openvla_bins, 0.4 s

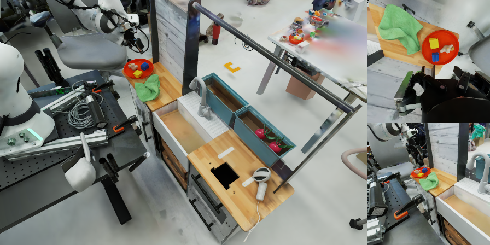R -268 -408 1277, 22 45 86, -77 -46 44, 86. Camera 927, 1 -60 -80

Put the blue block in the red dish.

done
